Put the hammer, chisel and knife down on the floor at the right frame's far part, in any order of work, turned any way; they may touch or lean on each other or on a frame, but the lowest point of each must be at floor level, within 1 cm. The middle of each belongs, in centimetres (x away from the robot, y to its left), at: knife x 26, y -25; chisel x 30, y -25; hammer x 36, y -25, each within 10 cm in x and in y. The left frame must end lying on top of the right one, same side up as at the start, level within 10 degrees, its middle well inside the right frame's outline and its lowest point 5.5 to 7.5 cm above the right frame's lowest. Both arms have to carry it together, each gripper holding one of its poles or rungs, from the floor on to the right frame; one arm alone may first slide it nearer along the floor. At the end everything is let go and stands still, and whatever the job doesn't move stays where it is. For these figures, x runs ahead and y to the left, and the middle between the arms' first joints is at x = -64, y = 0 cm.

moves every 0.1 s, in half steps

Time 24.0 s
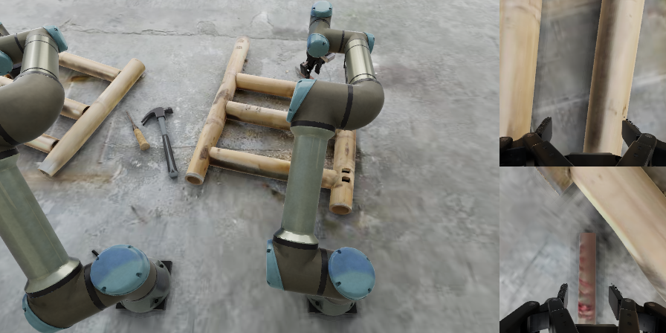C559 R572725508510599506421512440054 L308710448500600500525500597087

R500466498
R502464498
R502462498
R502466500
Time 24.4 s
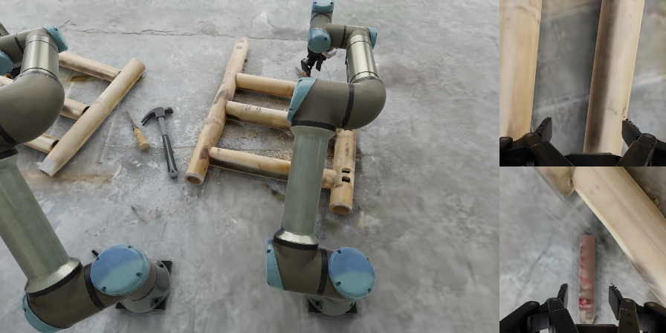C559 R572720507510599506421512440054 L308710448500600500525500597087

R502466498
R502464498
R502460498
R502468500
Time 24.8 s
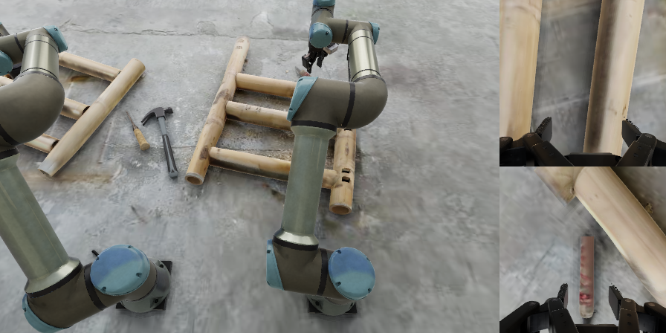C559 R572715507510599506421512440054 L308710448500600500525500597087

R502468498
R502466498
R502460498
R502466498
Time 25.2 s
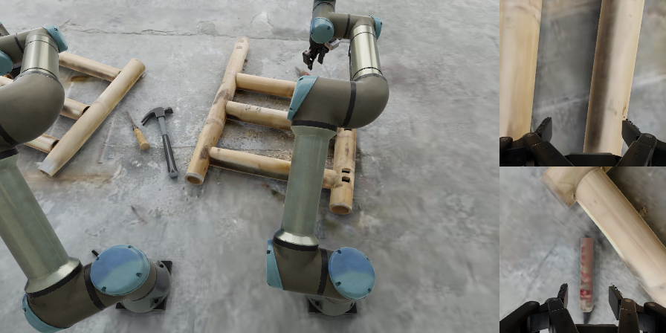C559 R572710506510599506421512440054 L308710448500600500525500597087

R502478500
R502488500
R502494502
hold
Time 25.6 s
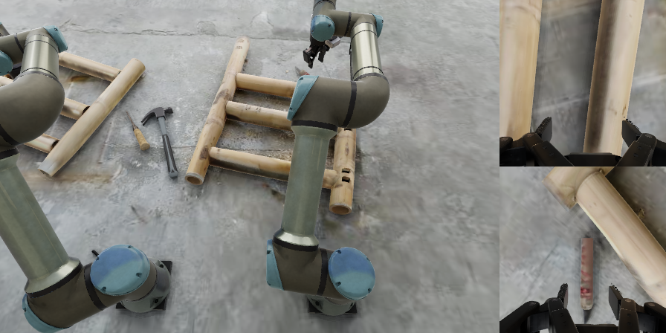C559 R572708506510599507421512440054 L308710448500600500525500597087

R502496500
hold
hold
R502496502
hold
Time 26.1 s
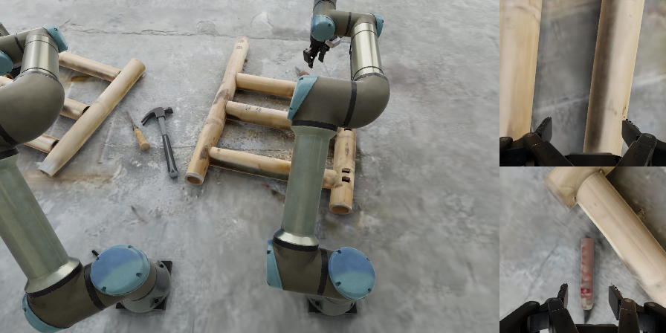C559 R572708506510599507421512440054 L308710448500600500525500597087

hold
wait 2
R488502499
R450502500504502500500
R394502498508506499500
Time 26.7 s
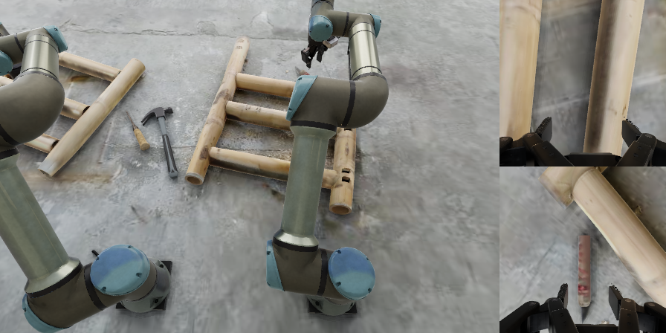C559 R567708506510599508420513441054 L308710448500600500525500597087

R333500493512508499500
R288502483514510501500
R248502464518510503500
R224502439521512506500
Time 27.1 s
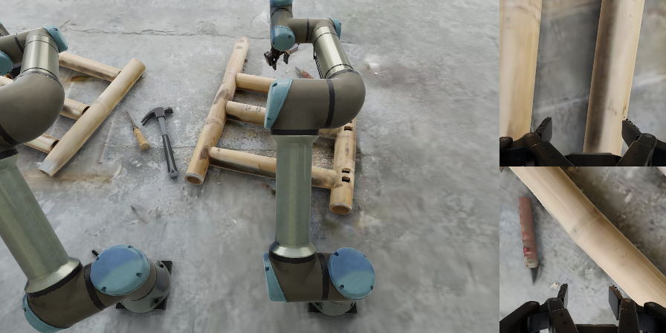C559 R527708502510598517416517448054 L308710448500600500525500597087

R208500413521512510500
R204502385521514512500
R313500420513508509500
R318500402513510511500
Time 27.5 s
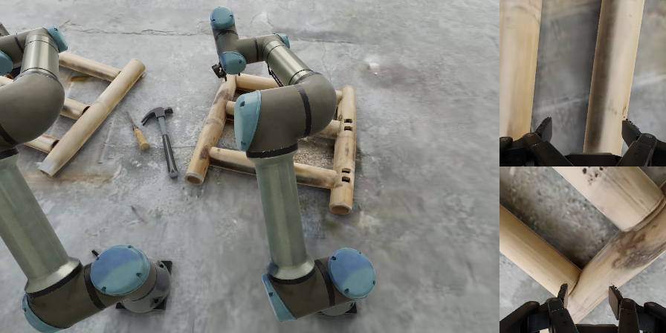C559 R482709485505596527412517456054 L308710448500600500525500597087

R299500373515510515500
R324500385513508513500
R348498382511508513500
R345498362509508515500
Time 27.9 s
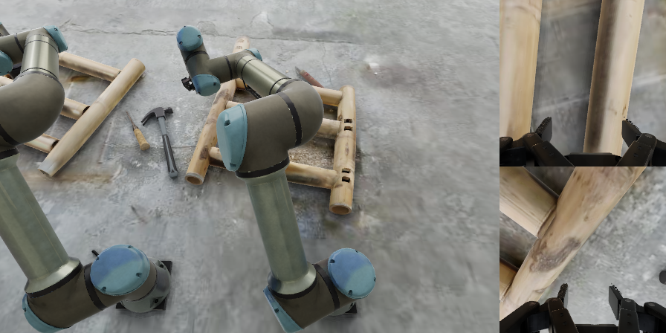C559 R451709463498594535408512463054 L308710448500600500525500597087

R305498311512510521500
R344496328510508521500
R380498349508508519500
R415498382505506514500
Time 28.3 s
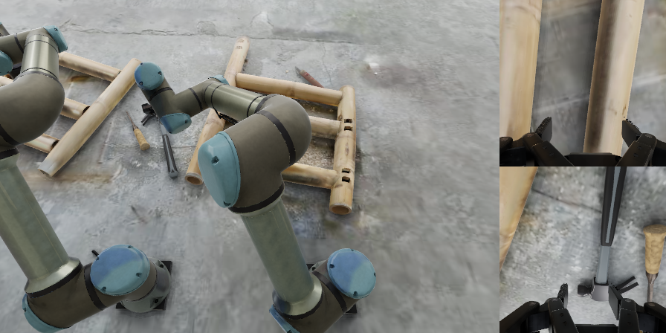C559 R423709433489591540405502468054 L308710448500600500525500597087

R450498428503504508500
R480498470
R495500492
hold
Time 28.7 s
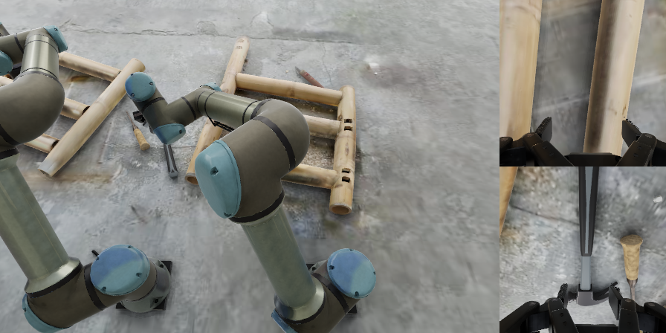C559 R419709427487590541405500470054 L308710448500600500525500597087

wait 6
R498532504
R497590510
R497618512
R501580508
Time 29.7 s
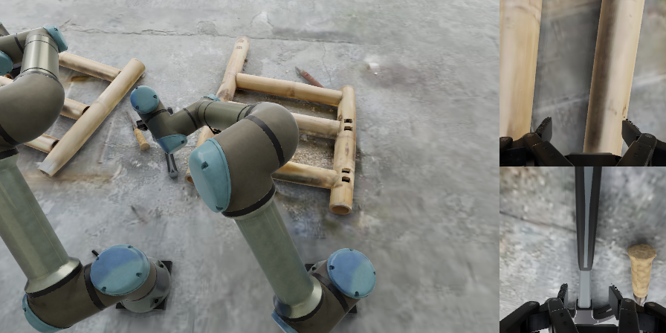C559 R418721428487590542405500469054 L308710448500600500525500597087

R502528504
R504504502
R502504502
R502504500
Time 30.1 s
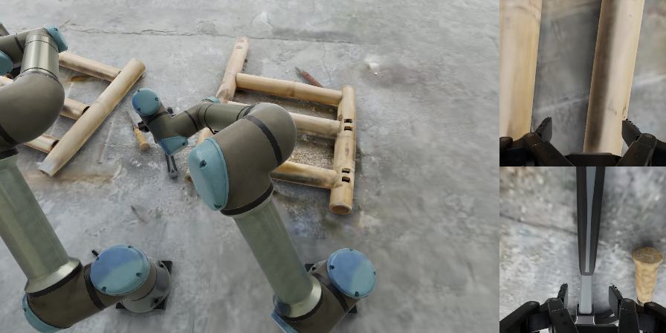C559 R418724428487590541405500470054 L308710448500600500525500597087

hold
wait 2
R500508502
R500514502
R500518502
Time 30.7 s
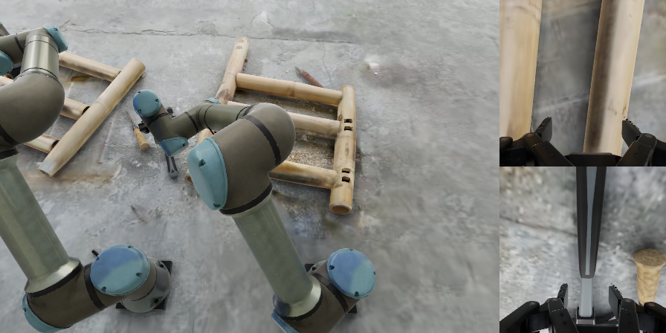C559 R418726428487590541405500470054 L308710448500600500525500597087

R498518502
R500520502
R500520502
R500518502
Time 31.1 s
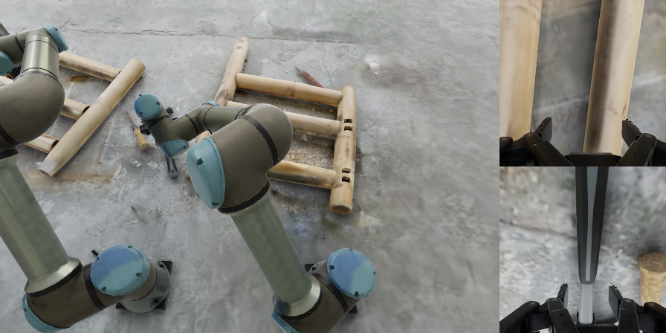C559 R418729429487590541405500470054 L308710448500600500525500597087

R500520500
R500520500
R500518500
R500516500
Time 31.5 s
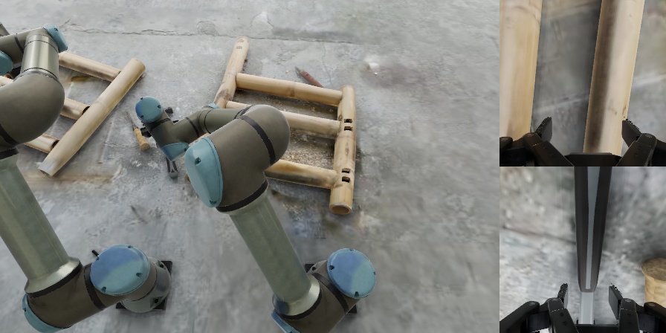C559 R418732429487590541405500470054 L308710448500600500525500597087

R502514498
R502508498
R500502500
R500500500500500500460
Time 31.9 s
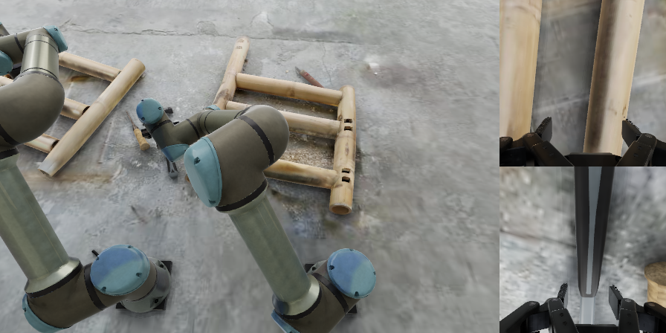C559 R418733428487590541405500470054 L308710448500600500525500597087

R500500500500500500460
R500500500500500500460
R500498500500500500461
R500498500500500500471
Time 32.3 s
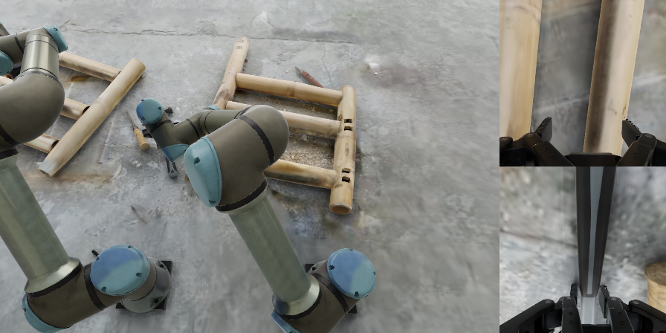C559 R418734428487590541405500470029 L308710448500600500525500597087

R500500500500500500471
R500500500500500500471
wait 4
R500486500
R500474500
R498464500
R496458504
